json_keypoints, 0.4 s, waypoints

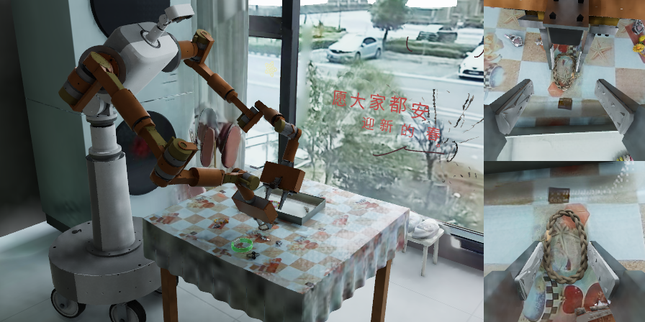R 507 -87 24, 20 48 -85, 92 -39 0, 38. L 524 -38 87, -16 -51 -85, -96 30 0, 56. Camera 999 -1677 881, -32 88 -34, 94 34 0
{"right": {"points": [482.7, -144.9, 125.9, 480.1, -75.4, 23.8, 533.9, -98.1, 23.7]}, "left": {"points": [542.9, 23.3, 188.8, 487.6, -26.7, 87.3, 560.3, -49.1, 87.2]}}

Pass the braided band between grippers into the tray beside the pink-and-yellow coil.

{"right": {"points": [484.4, -145.0, 149.7, 481.1, -76.0, 47.7, 533.2, -96.5, 47.5]}, "left": {"points": [543.0, 23.2, 188.8, 487.7, -26.7, 87.3, 560.3, -49.1, 87.2]}}
